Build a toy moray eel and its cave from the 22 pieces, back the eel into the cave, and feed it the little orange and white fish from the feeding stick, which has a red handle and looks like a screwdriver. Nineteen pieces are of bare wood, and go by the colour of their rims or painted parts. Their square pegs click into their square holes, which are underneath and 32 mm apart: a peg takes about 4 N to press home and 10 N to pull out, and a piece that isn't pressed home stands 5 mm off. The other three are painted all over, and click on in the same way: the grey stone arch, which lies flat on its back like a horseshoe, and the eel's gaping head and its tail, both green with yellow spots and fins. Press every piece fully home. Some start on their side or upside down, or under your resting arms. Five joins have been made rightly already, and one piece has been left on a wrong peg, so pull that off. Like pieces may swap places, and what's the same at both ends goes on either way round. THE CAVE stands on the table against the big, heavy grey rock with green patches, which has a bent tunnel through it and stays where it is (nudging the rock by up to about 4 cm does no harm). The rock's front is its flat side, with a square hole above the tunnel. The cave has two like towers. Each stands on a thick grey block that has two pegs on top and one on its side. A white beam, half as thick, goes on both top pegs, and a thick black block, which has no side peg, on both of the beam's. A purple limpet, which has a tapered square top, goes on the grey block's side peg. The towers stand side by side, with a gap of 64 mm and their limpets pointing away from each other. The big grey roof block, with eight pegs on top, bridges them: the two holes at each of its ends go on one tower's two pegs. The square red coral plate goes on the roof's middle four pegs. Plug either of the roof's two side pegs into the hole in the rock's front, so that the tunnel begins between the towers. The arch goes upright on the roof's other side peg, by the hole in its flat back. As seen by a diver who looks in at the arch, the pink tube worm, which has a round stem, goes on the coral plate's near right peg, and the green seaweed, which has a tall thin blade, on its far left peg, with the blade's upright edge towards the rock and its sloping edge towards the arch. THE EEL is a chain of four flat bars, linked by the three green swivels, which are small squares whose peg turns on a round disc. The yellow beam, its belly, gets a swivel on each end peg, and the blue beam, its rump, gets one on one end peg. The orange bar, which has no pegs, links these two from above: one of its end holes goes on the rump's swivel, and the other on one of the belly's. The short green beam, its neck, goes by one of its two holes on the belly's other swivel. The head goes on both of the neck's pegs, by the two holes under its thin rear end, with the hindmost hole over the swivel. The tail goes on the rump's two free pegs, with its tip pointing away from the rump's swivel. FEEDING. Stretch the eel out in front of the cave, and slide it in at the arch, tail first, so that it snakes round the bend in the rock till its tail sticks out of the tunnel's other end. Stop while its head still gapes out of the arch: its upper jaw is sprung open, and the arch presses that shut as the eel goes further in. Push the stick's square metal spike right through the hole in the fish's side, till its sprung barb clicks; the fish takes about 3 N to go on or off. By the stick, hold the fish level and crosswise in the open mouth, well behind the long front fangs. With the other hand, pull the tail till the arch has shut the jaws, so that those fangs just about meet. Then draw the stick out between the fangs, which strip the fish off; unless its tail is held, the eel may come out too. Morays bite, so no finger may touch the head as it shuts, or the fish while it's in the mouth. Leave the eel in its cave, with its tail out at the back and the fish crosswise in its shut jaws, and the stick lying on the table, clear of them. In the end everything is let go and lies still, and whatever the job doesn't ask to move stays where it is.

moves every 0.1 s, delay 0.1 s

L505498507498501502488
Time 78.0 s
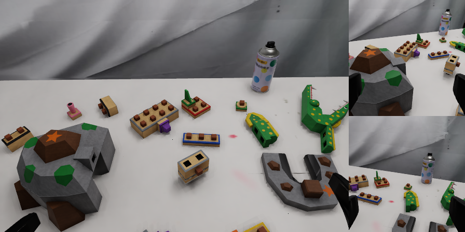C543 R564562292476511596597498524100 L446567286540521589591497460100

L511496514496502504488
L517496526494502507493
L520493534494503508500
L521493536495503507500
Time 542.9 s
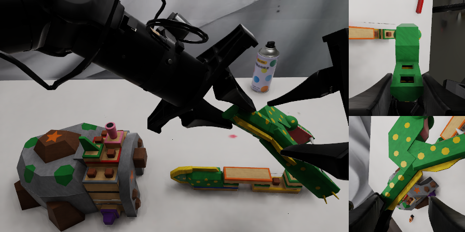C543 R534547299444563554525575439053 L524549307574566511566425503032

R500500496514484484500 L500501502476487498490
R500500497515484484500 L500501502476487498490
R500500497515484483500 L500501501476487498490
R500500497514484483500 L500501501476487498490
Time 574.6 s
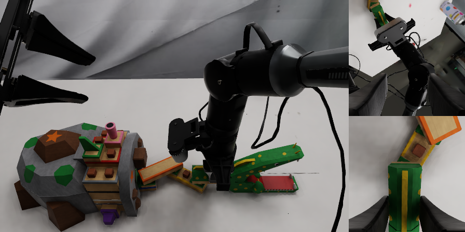C543 R520601317495600497502503600032 L476535309574562528513447584044

R514501501499500496490
R511501499499500496490
R508501498499500497490
R506501498
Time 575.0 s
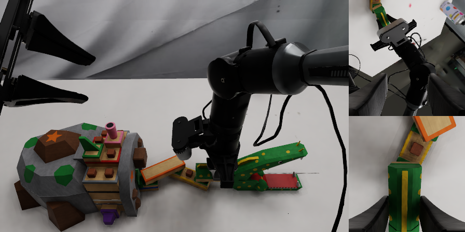C543 R522601318496600498503503600032 L476535309574562528513447584044

R505501498
R504501498
R503501498
R502501498
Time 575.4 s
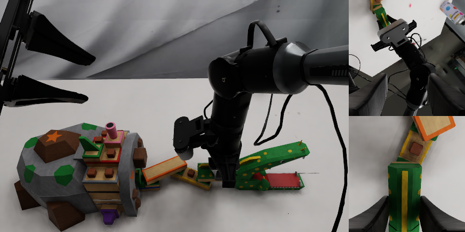C543 R523601318497600497503503600032 L476535309574562528513447584044

R502501498
R502501498
R501501498
R501501498
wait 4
R500501499500499500514
R500501499500499500513
R497499501500500501508
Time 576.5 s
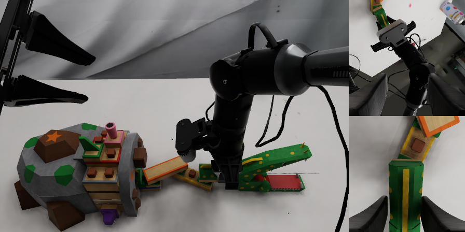C543 R525602317500600495503505600039 L476535309574562528513447584044

R490494507503500503500
R489493507503500504500
R490494507503500503500
R492495505502500503500
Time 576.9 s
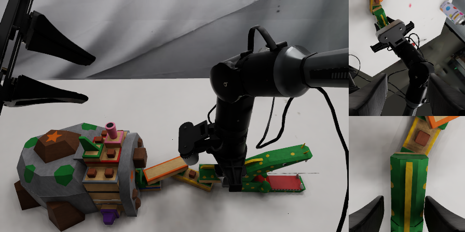C543 R526602317501600495503505600043 L476535309574562528513447584044

R494497503
R496499502
R497499502
R499499501
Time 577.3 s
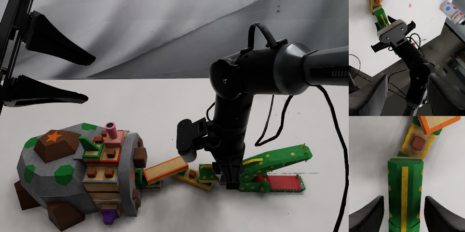C543 R525601317500600495503505600043 L476535309574562528513447584044

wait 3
R499490500501500501500
R499480500
R490466504504500504500
R482455508505500507500
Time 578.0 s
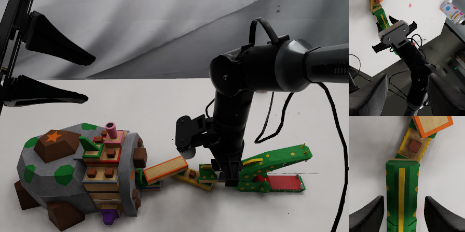C543 R524599319498600497503503600043 L476535309574562528513447584044

R470469508503500510500
R463486506500500511500
R462499504498499510500
R471505502497499507500
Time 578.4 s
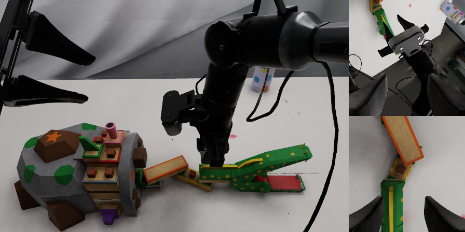C543 R513590322486599500503500600043 L476535309574562528513447584044

R478510502498499505500
R482512503500500504500
R483513504500500504500
R485511503501500503500
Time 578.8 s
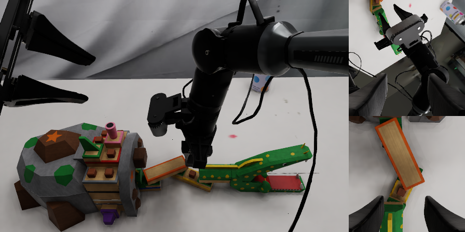C543 R507593323482598498503502600043 L476535309574562528513447584044

R488509503500500503500
R490506502
R493507501500500502522
R494508501501500501522
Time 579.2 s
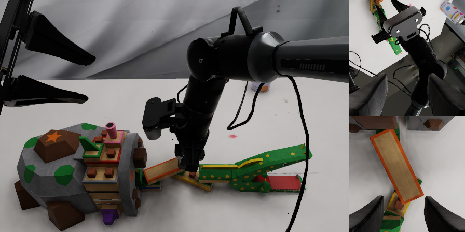C543 R504596324479598498503503600049 L476535309574562528513447584044

R495509500501500500510
R497510498
R499509497
R500507497
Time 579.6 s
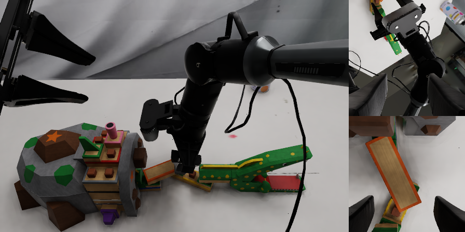C543 R502597324478597500503501600065 L476535309574562528513447584044

R501506497
R501505497
R501505497
R501505497
R501504497
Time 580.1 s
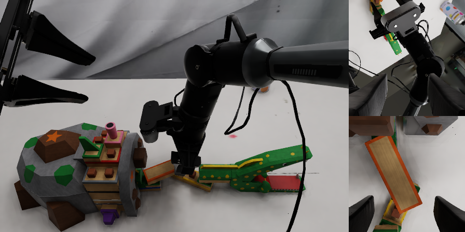C543 R502598324478598499503501600065 L476535309574562528513447584044

R501502499
hold
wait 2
R499507501
R498515501
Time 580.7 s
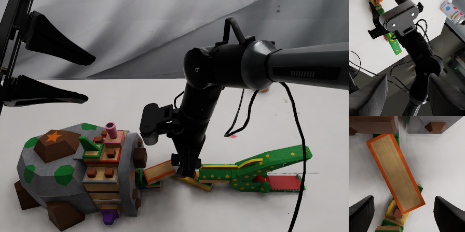C543 R503599324478598499503502600065 L476535309574562528513447584044

R497520501
R497523500
R497519500
R496515501
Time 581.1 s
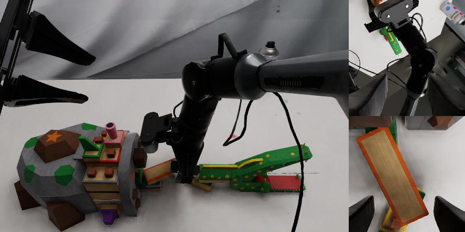C543 R502607324479598499504502600065 L476535309574562528513447584044

R496507499
R496501497
R497499493500499501491
R497498492500500501491
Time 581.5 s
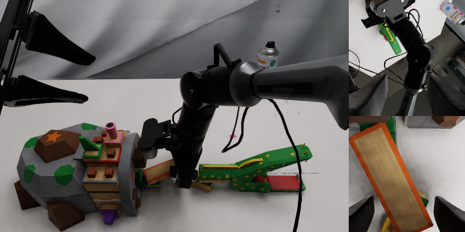C543 R501609323479598499503502600063 L476535309574562528513447584044

R497497491500500501489
R496495491501500501493
R496495489500500501491
R497495489500500501493
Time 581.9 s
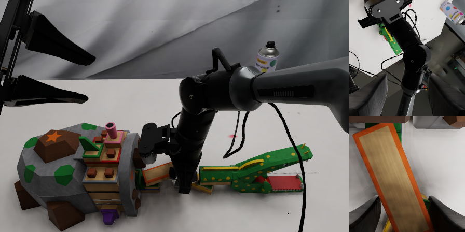C543 R501609321479598499503501600049 L476535309574562528513447584044

R498495490500499501492
R498496491500499501494
R498495493500500501492
R498495495500500501494
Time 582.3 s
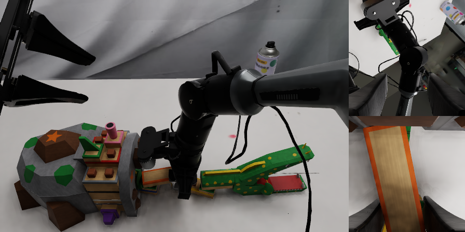C543 R501610319479598500503501600038 L476535309574562528513447584044

R498495496
R499495498
R499495498
R499495498
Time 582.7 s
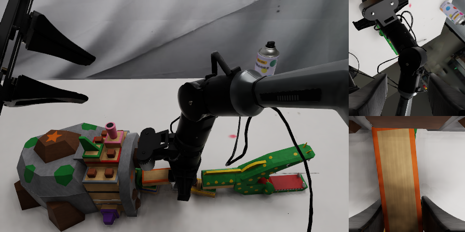C543 R501609318479598499503501600035 L476535309574562528513447584044

R499496499500500501495
R499496500
R499496501
R499496501500500500507
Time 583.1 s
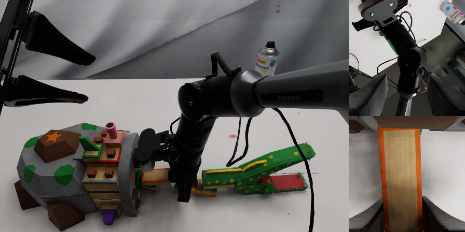C543 R501609318479598499503502600033 L476535309574562528512447584044

R499497501
R499497501
R498497502
R498497502
R498498502
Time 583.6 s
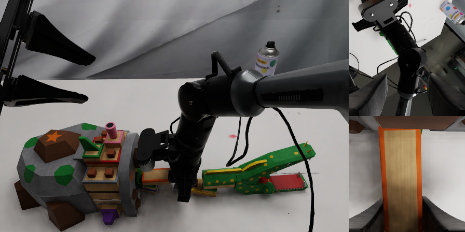C543 R500609317479598499503502600033 L476535309574562528512447584044

R499498502
hold
hold
hold
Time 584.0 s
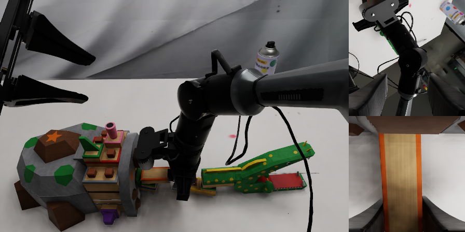C543 R500609318479598499503501600033 L476535309574562528512447584044

hold
R501500498500500500514
R502499497
R502501494500500500495
R503505491499500499488
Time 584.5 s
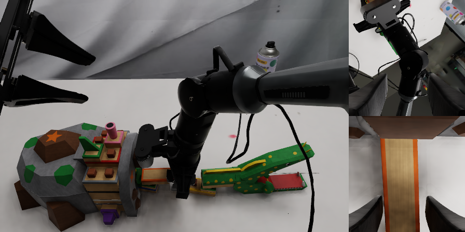C543 R500606318477597501503500600041 L476535309574562528512447584044

R504509490498500498492
R504509493
R504510495498500499488
R504510495498499498489
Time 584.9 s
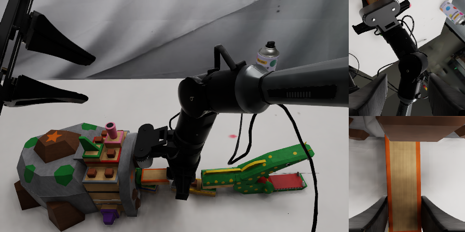C543 R500606317477597501503500600032 L476535309574562528512447584044

R504510495498499498489
R504510495498500498489
R504509495498500499489
R504509495
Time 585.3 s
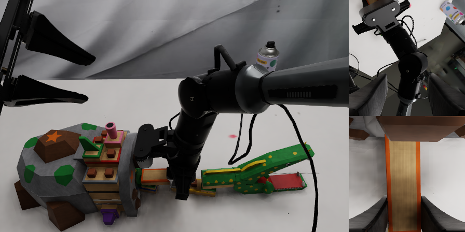C543 R500606317477597501504500600031 L476535309574562528512447584044

R504509496
R504508498498499498490
R504508500497499498490
R504508503497500498490
R503507505
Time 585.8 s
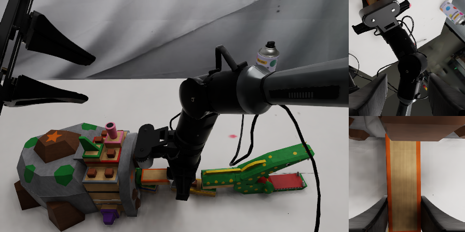C543 R500606317477597501503500600031 L476535309574562528512447584044

R502507504
R503507504
R503507503
R503507503
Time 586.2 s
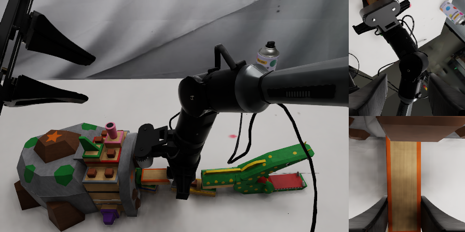C543 R500606317477597500503501600031 L476535309574562528512447584044

R503507503
R503507503
R503507503
R503507502
R503507502
R503507502
R503507503
R503507503
R503507502
R503507502500500499516
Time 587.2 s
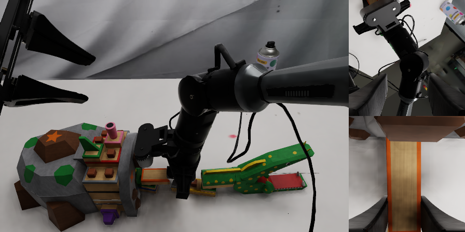C543 R500606317477597499503501600031 L476535309574562528512447584044

R503507503500500499516
R503507502500500499510
R500496505
R497490506503500502500
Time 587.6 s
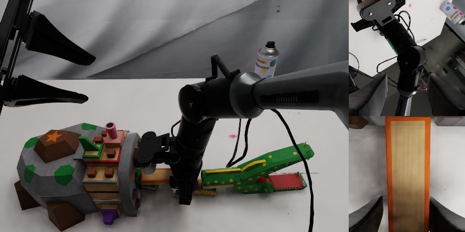C543 R501611316480598496503505600046 L476535309574562528512447584044

R497490506503500502500
R497490505503500502500
R497492505
R498494503
R499497502
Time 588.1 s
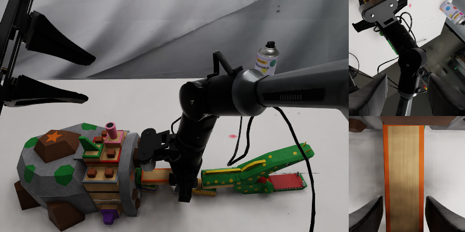C543 R501609317479598498503503600046 L476535309574562528512447584044

hold
hold
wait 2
R501491500
R503482500
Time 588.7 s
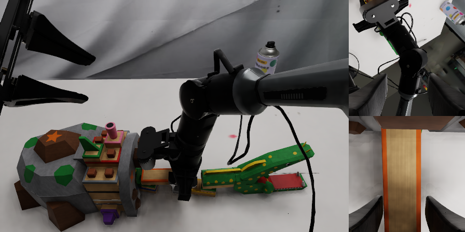C543 R501608318478598499503502600046 L476535309574562528512447584044

R510468500
R517461499
R532459501499499498500
R543460504500498498500
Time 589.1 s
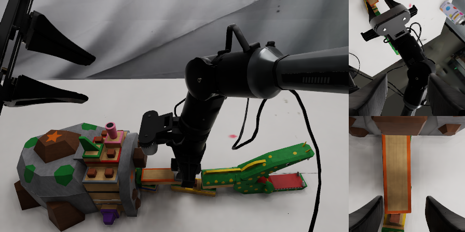C543 R503598320477597501503500600046 L476535309574562528512447584044

R546468504500497498500
R544475502500497498500
R542481499499497498500
R529491495498498498500
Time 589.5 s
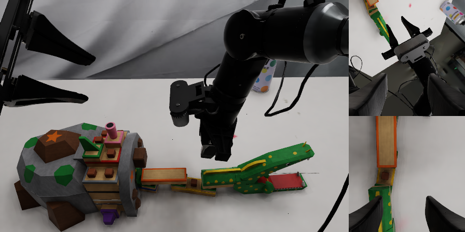C543 R517585324477597504501496600046 L476535309574562528512447584044

R530493494498498499511
R533493494499498499511
R539490495500498499505
R527493494
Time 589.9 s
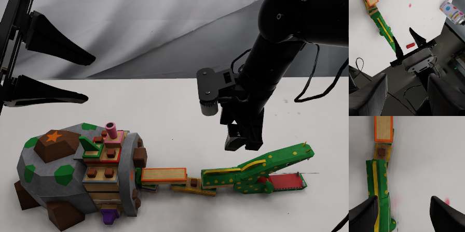C543 R530579326478597507499492600056 L476535309574562528512447584044

R528495493499499499500
R532496492500499499500
R540494493501499499500
R528497493
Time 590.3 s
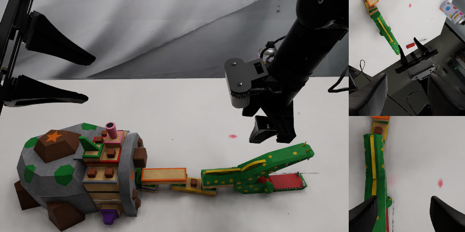C543 R539576326478597511499489599056 L476535309574562528512447584044

R528500489499498500500
R529502485498498499500
R532503483
R525503485
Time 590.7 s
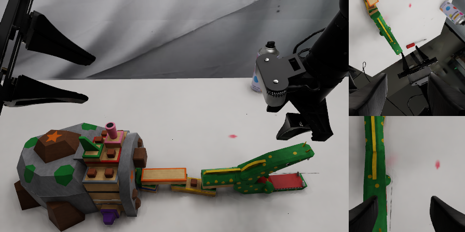C543 R550574325479597514497485599056 L476535309574562528512447584044

R518508483495499500500
R512511482494499500500
R509512481493499500500
R507511483493499500500
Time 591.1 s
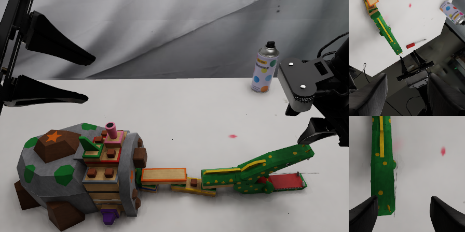C543 R558575322481597512496487599056 L476535309574562528512447584044

R506510485493499501500
R503508487494499501500
R499510489494499501500
R496511490494500501500
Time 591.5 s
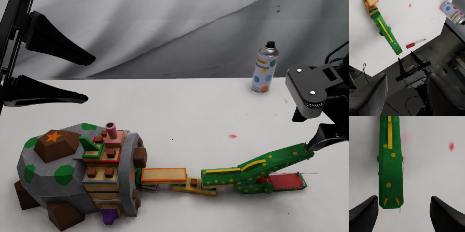C543 R560576320481598510495489599056 L476535309574562528512447584044

R495513490493500501500
R495515491492499501500
R495514492493499501500
R495512492493499501500
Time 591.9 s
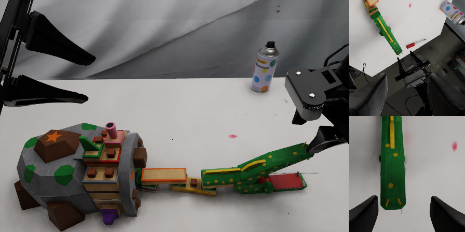C543 R560578320482598508495491599056 L476535309574562528512447584044

R495509492494500501500
R495509492495500501500
R496508492495500501500
R496508492495500501500
R496507493495500501500
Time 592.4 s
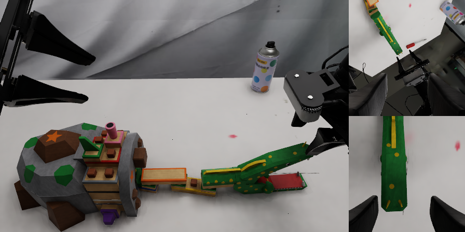C543 R560579320482598507495492600056 L476535309574562528512447584044

R497505494497500501500
R498502497
R499501498
hold
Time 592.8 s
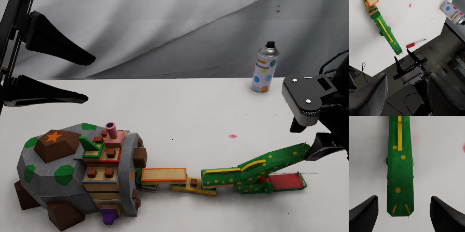C543 R559580318481598503495496600056 L476535309574562528512447584044

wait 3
R498506500497500500500
R497512499495500500500
R497512499495500500500
R498511500497500500500
R498510501
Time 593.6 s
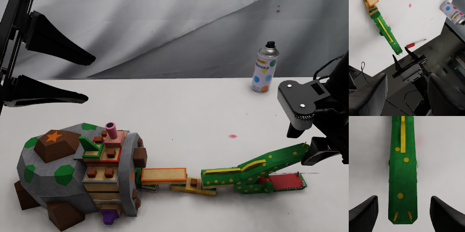C543 R558584317481598499495500600056 L476535309574562528512447584044

R498510501
R498510502
R498510503
R499510504
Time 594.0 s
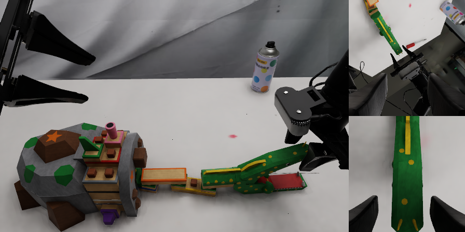C543 R558587316481598496494503600056 L476535309574562528512447584044

R499510504500500500500
R499507504500499500491
R499504503501499500491
R500502503501500500495
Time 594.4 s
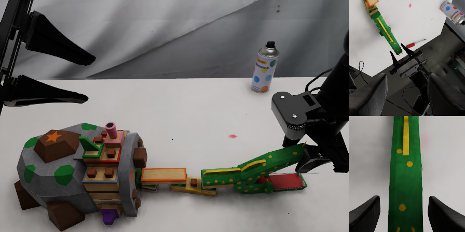C543 R557589317481598496495503600050 L476535309574562528512447584044

R500501503
R500501503
R500501503
R500501503501500500491
R500500502501500500491
hold
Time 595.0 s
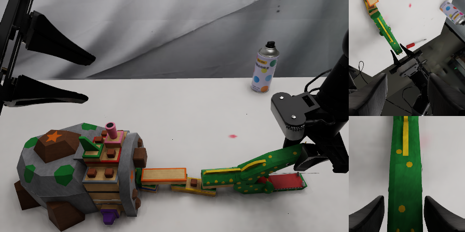C543 R557589317481598496495503600041 L476535309574562528512447584044

hold
hold
hold
R500500500500499500482
R500500500500499500482
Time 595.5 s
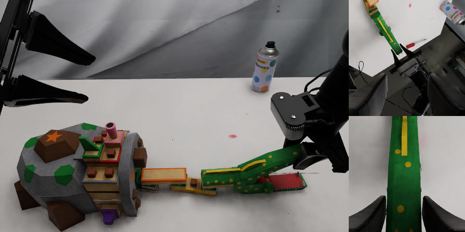C543 R557589317481598496495503600036 L476535309574562528512447584044

R500500500500500500489
R500500500500500500489
R500500500500500500489
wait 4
R496500499501503500490
R491500498501505500490
R486500497500507500490
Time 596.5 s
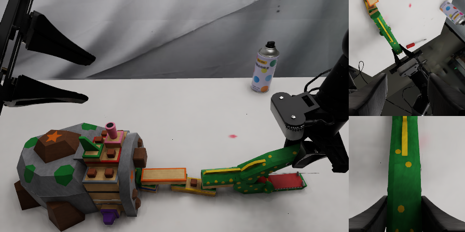C543 R557589317481598497495502600033 L476535309574562528512447584044

R484500497500508500490
R484500498500507500490
R485500499501505500490
R490500500501503500490
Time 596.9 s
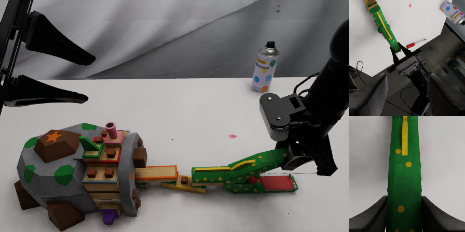C543 R552590316481598498501503600033 L476535309574562528512447584044

R492500500
R493500500
R491500501
R493500501
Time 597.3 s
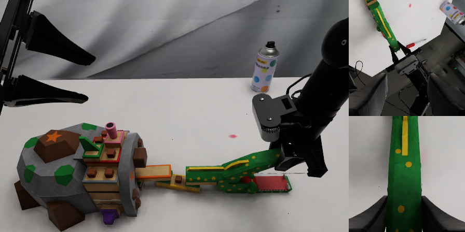C543 R549590316480598498502502600033 L476535309574562528512447584044

R493500501
R493500502
R493499502
R495499502
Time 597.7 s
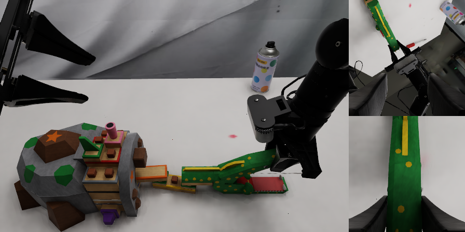C543 R547590316481598498502502600033 L476535309574562528512447584044

R497499503
R498499503
R498499503
R499499503
R499499503
R499499503
